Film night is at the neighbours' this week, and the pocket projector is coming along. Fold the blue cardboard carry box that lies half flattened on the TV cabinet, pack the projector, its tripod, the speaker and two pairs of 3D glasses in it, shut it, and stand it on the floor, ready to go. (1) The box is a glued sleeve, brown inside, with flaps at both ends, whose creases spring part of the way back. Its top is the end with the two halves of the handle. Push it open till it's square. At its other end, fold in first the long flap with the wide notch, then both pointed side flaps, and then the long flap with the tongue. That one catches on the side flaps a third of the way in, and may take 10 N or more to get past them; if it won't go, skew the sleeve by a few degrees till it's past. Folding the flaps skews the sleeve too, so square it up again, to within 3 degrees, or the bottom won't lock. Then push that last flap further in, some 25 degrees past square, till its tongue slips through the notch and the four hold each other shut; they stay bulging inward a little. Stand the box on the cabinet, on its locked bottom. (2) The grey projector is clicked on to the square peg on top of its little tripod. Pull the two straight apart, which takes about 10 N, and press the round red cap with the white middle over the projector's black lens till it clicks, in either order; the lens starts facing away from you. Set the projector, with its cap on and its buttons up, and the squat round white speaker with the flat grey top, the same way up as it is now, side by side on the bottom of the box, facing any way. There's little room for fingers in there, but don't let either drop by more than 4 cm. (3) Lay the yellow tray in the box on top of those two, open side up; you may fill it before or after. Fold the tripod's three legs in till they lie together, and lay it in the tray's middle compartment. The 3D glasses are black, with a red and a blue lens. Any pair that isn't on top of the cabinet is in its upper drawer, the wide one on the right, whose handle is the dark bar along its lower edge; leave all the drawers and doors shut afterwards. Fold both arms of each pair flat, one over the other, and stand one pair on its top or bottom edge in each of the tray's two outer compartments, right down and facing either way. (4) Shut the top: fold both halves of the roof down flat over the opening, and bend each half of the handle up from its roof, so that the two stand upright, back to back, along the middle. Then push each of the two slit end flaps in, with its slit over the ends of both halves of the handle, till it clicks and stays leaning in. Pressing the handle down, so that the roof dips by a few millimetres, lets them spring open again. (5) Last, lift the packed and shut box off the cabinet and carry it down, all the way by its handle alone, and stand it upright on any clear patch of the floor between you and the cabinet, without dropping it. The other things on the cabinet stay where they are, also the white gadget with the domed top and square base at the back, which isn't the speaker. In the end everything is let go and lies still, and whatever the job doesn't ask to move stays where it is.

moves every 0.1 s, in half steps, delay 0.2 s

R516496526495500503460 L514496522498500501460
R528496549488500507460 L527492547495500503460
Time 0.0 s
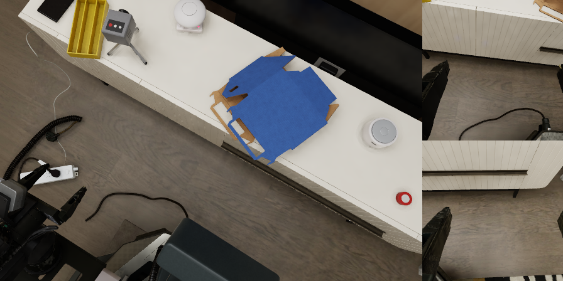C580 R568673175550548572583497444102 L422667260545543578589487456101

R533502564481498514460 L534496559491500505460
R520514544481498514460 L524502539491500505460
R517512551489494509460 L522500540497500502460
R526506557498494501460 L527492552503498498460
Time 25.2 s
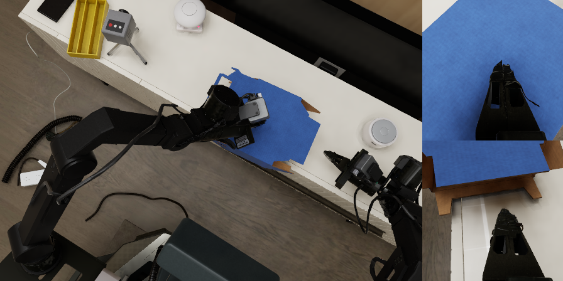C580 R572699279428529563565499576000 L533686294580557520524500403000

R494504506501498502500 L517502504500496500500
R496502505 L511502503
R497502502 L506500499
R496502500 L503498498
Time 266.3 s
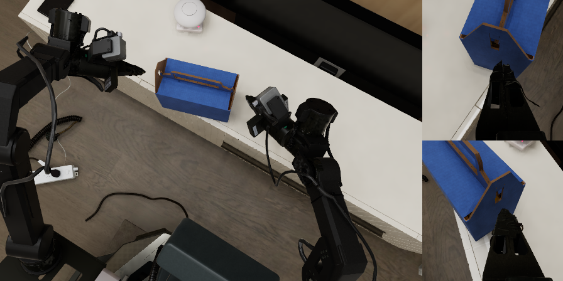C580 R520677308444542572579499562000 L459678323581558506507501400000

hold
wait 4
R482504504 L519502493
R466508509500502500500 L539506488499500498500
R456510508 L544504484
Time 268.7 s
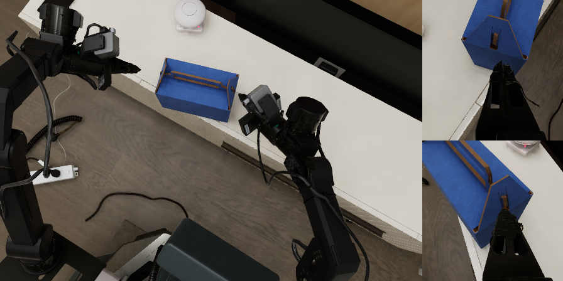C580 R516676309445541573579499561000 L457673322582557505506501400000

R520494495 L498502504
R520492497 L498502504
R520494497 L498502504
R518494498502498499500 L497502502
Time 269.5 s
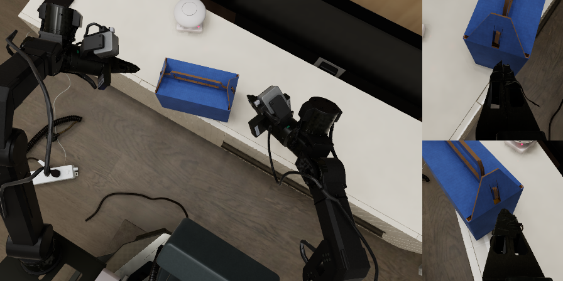C580 R521674308444542572578499562000 L457673323582558506506501400000

hold
hold
hold
hold
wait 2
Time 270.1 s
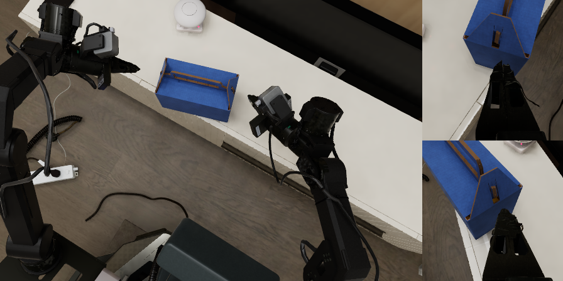C580 R521674308444542572578498562000 L457673323582557506506501400000

R515492479 L520478502498512501535
R532480457498502501500 L540456501498526504535
R535474457 L541456505499522503526
R539460453503508501500 L544468503501518502507
R536462445503512501500 L547480500501516502500
R533476435500512500500 L548486498500516500500
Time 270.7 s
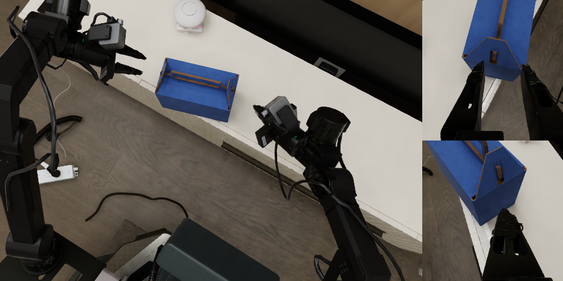C580 R525674302444543571579500562000 L462668323581559495494500400034

R534476432500514500500 L545494496499514498500
R534476430500518500500 L544502494501510497500
R532478426499518498500 L542506493502510499500
R531478425502518499500 L542506493501508497500
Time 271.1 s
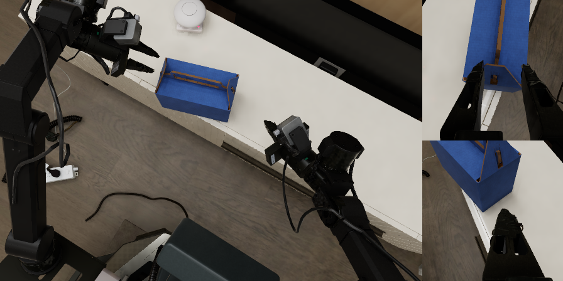C580 R531672290450543575583501555000 L469666322580559488485500401034

R531478425502518499500 L542508493499508498500
R532482426501518497500 L541508494499508498500
R532480426500518500500 L542508493499508498500
R530480427500518500500 L541508491499508498500
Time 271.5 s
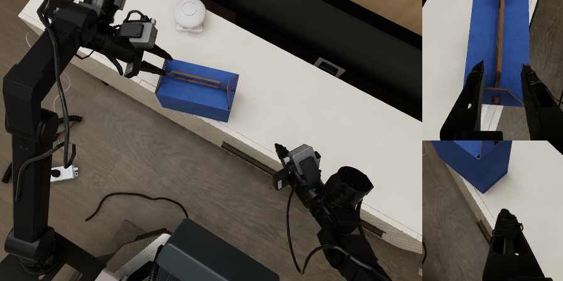C580 R536670277460545580589500545000 L477667321580558484480500402034

R531482432502516499500 L540506492499508498500
R521484454502510499500 L527504495
R517488463502510499500 L512500497
R517492466500510500500 L505498497
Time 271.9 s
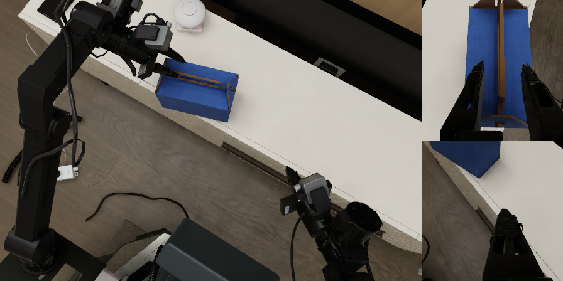C580 R541669264468545583593500536000 L483669321579557480476500403034

R513494464500508500500 L503498498
R513492471500508500500 L503498498
R511492477502506499500 L503498498
R509492480502506499500 L503498498
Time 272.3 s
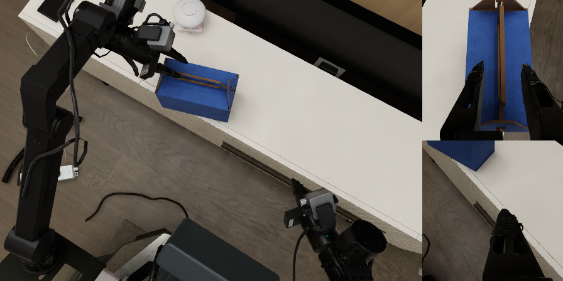C580 R544668258473546585595500531000 L484669320579557480475500403034

R508494483
R507494484500504500500
R507496484500506500500
R507496484
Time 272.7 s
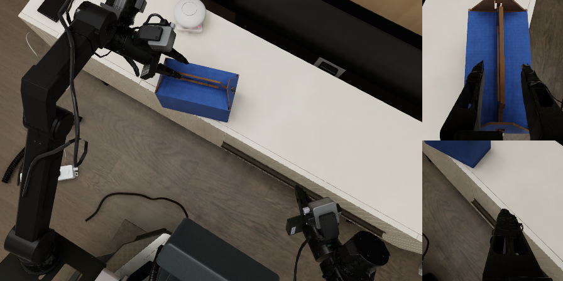C580 R545667255475546585596500528000 L485669320579557479475500403034

R504496491
R502496496
hold
hold
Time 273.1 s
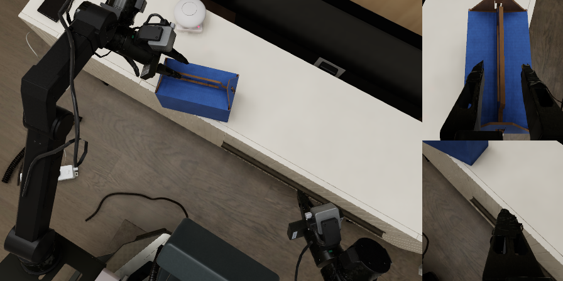C580 R546667253477546586597499526000 L485669320579557479475500403034

hold
L512510497
L523518495
L527522490
L516514492
L512510493502502499500
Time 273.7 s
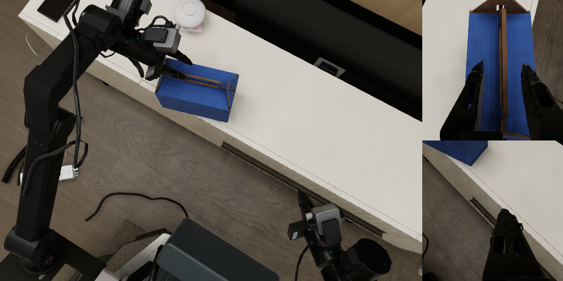C580 R546667253477546586597499526000 L487671320579557480475500403034

L511508495
L513508494
L511510495
L511512495
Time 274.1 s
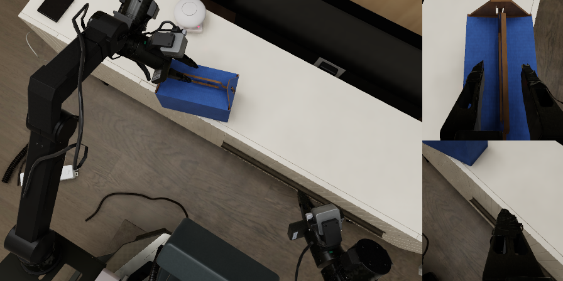C580 R546667253477546586597499526000 L490673319579557480475501403034

L511512495
L509510495
L505506497500500500465
L501504497500500500465
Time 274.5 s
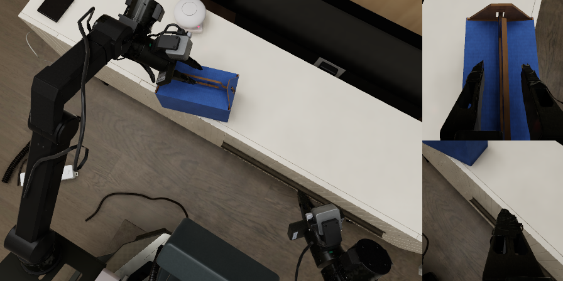C580 R546667253477546586597500526000 L493674319580557480475501403034

L499504498500500500479
hold
hold
hold
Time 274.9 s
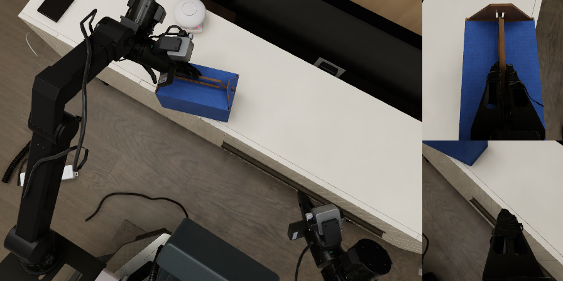C580 R546667253477546586597500526000 L493675318580557480475501403005

hold
hold
hold
hold
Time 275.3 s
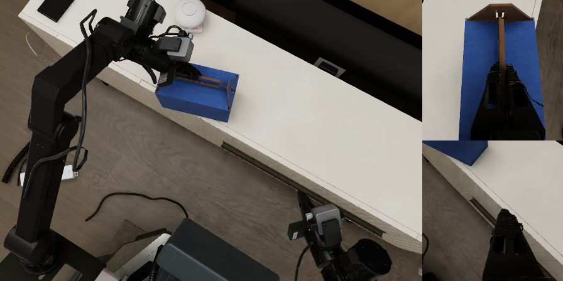C580 R546667253477546586597500526000 L493675318580557480475502403005

L499486498
L498472497
L499462494
L500454493
L501450486
L504442479504500495495
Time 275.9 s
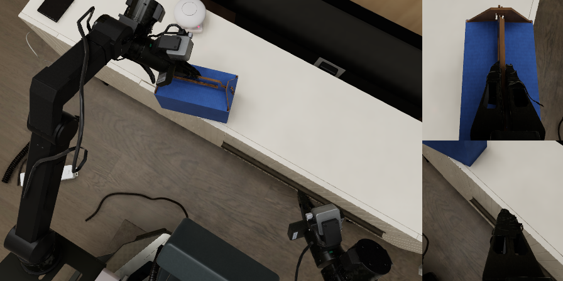C580 R546667253477546586597500526000 L492673317578559479475499403005

L506446482505502492495
L511450491508504490495
L511460498508502490495
L509466499506502491495
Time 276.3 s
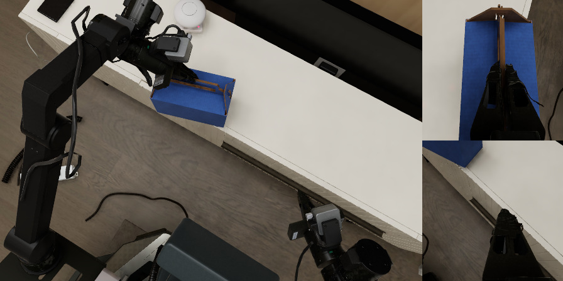C580 R546667253477546586597500526000 L491671314577560479476496403005

L509464499506502491495
L509462499506502491495
L507468500506502491495
L506478501504502495495
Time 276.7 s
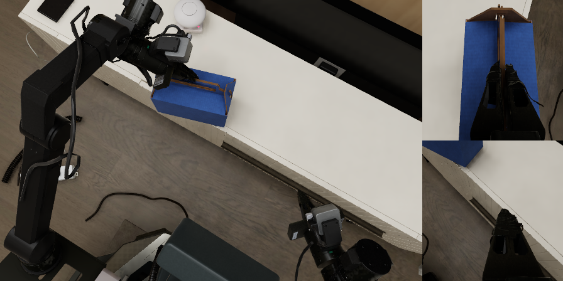C580 R546667253477546586597500526000 L491669314577560479476497403005

L503492501
hold
L500506500
L500506500
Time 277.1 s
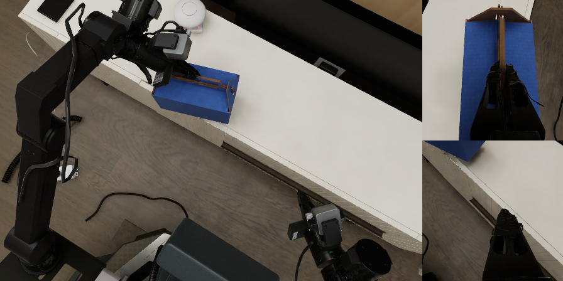C580 R546667253477546586597500526000 L492665314579558480475501403005

L500504500
hold
hold
hold
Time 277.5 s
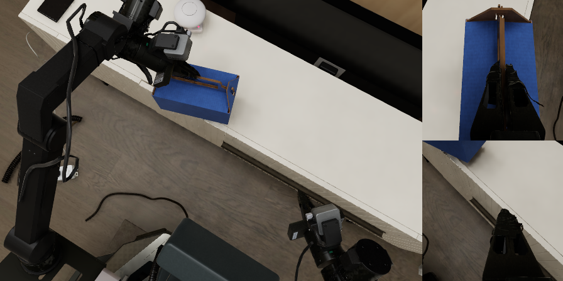C580 R546667253477546586597500526000 L492666314579558480475500403005

L497498472
L494498440
L492494418
L492490414499500498495
L492494418
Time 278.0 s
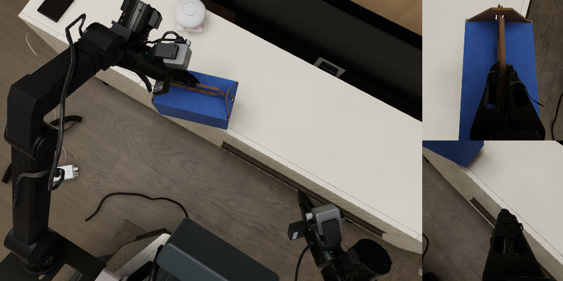C580 R546667253477546586597500526000 L492667308579559480475500403005

L489498417
L493498446
L494500448
L495504442
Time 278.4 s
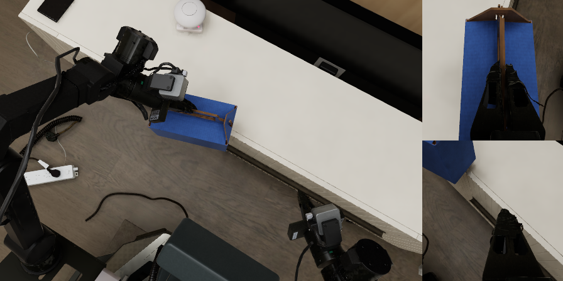C580 R546667253477546586597500526000 L490666293579558480475500403005

L495500447
L494502440
L496506439
L495504449
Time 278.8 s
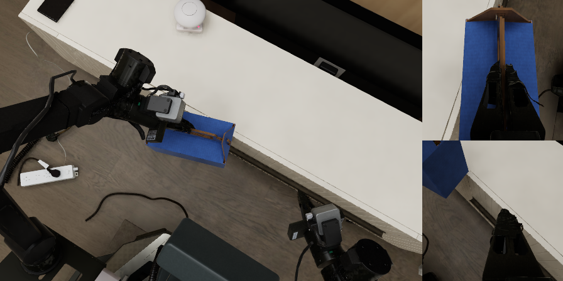C580 R546667253477546586597500526000 L490667283579558480475500403005

L495520449
L496540455
L498538462
L496550474
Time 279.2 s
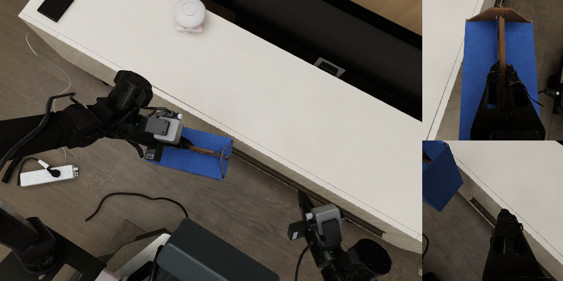C580 R546667253477546586597500526000 L489669274579558481475501403005

L500564493
L502570499
L495580496
L496580498
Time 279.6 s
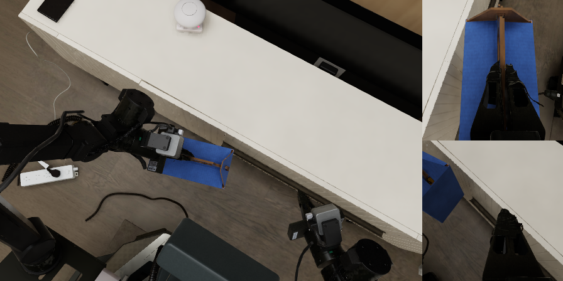C580 R546667253477546586597500526000 L489678270580557480475502403005

L498572501
L497576502
L497578499
L496576500
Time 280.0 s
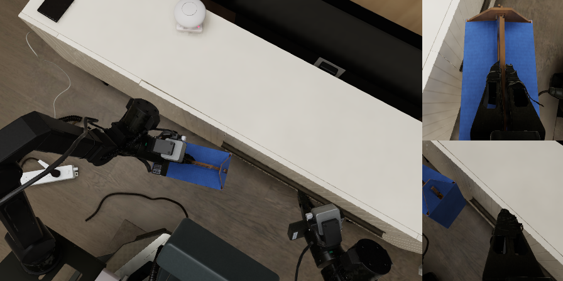C580 R546667253477546586597500526000 L489692269579558480475501403005

L494576499
L494578499
L496574500
L494576499
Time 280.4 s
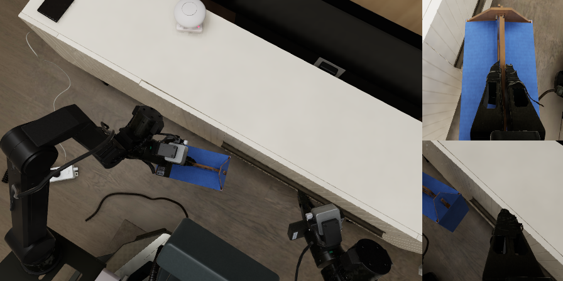C580 R546667253477546586597500526000 L489705270579558480475501403005

L493580497
L494574499
L493576497
L497578499
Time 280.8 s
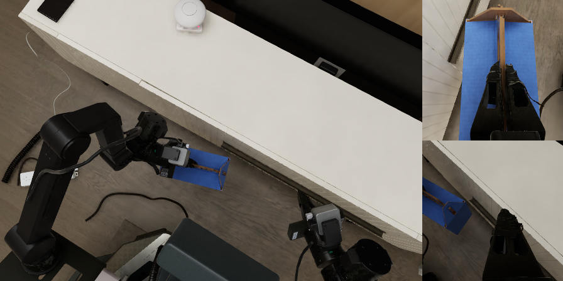C580 R546667253477546586597500526000 L489718270579558480475501403005

L499570503
L497574502
L496576500
L496572500
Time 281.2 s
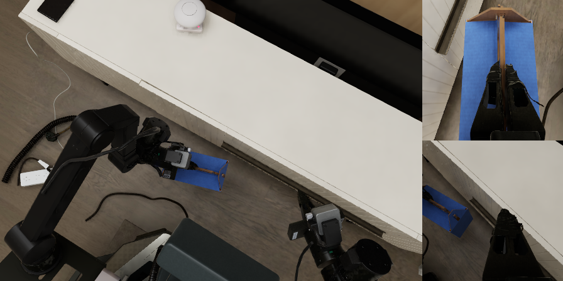C580 R546667253477546586597500526000 L489732269579558480475501403005

L493574500
L496576500
L497572502
L494574499
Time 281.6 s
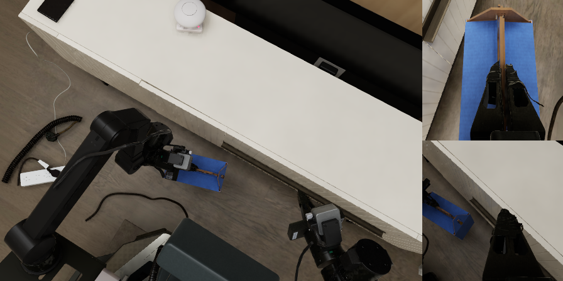C580 R546667253477546586597500526000 L489745269579558480475501403005

L494576499
L496572500
L494574499
L496572500
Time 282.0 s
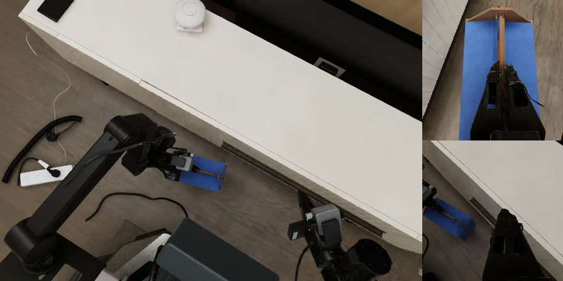C580 R546667253477546586597500526000 L489758269579558480475501403005

L494558499
L492552498
L494546499
L496542500
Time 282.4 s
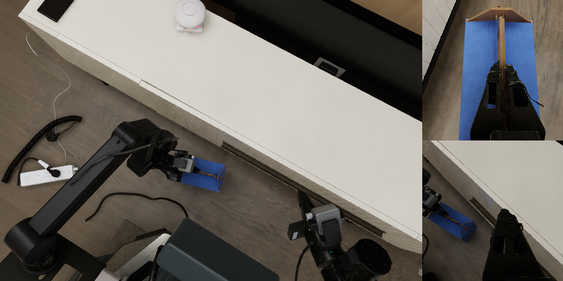C580 R546667253477546586597500526000 L489770269579558480475501403005

L493528500
L492522498
L494522499
L493524497
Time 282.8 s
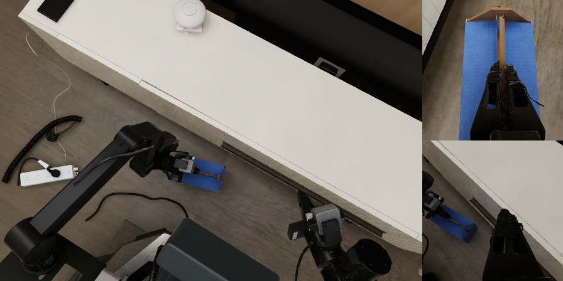C580 R546667253477546586597500526000 L489776270579558480475501403005

L492522495
L491522496
L492520498
L493520500
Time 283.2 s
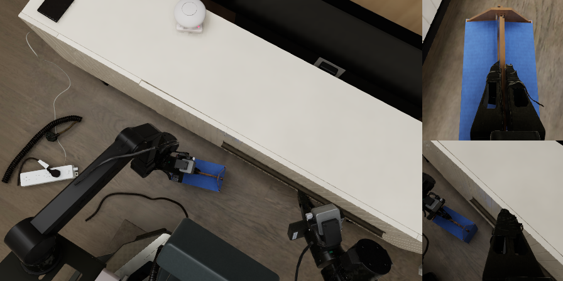C580 R546667253477546586597500526000 L489779270579558480475501403005

L494514499
L491512496
L490510495
L489508493
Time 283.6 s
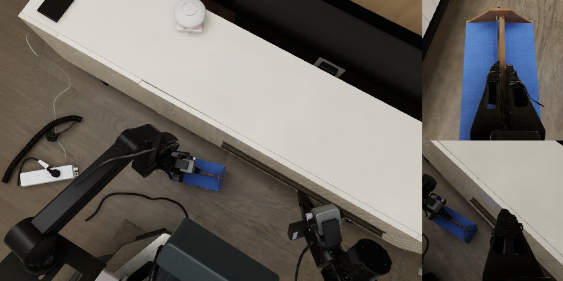C580 R546667253477546586597500526000 L489781270580557481475502403005

L489508493
L489510493
L491508494
L491508494
L491508494
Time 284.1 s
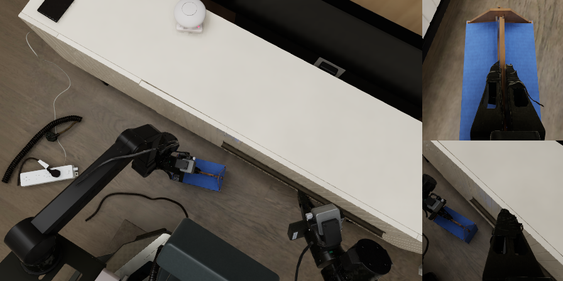C580 R546667253477546586597500526000 L489781270580557481475502403005

L494506494
L495504496
L495504496
L495504496
L495504496
L496504498
L496504498
L496504498
L496504498
L496504498
L496504498
L497502499
L496502498
L497502499
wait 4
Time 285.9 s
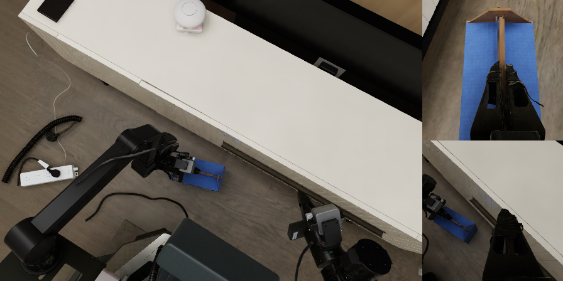C580 R546667253477546586597500526000 L489781270580557480475502403005

L499506498
L498512497
L499512498
L500506500
L502504499499500498528
L502502499499500498528
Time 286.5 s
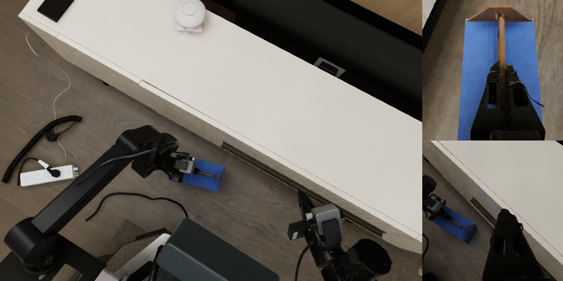C580 R546667253477546586597500526000 L489782270580557480475502403005

L504500502502500499520
L513490513507500496500
L514486515506500494500
L511490510
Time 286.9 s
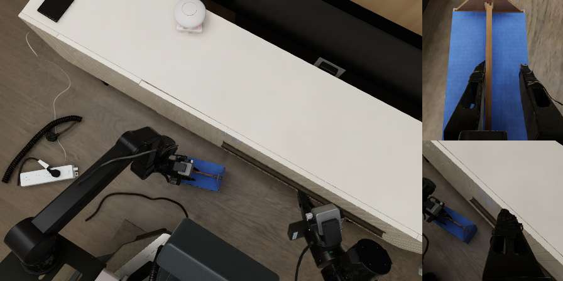C580 R546667253477546586597500526000 L487785267578558479475498403031

L506496506
L484482508
L460466511
L447444516
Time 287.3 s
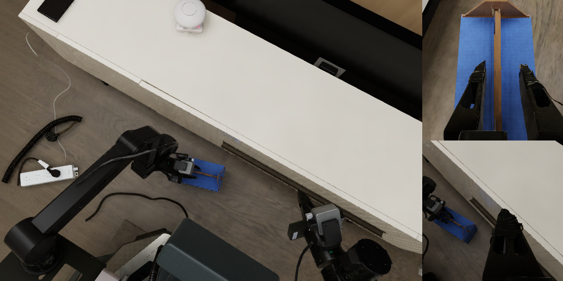C580 R546667253477546586597500526000 L488784269579557480475501403031

L444428516
L455404511
L461390510
L465382508
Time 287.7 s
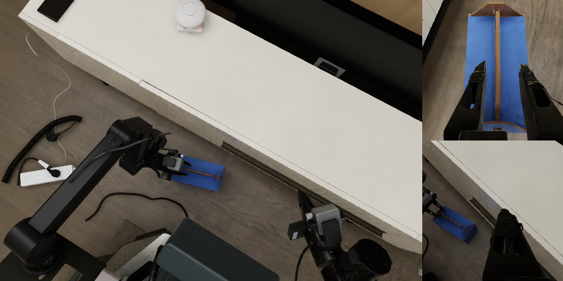C580 R546667253477546586597500526000 L479772271580557480475501403031

L465384508
L476428503
L488472500
L493502493
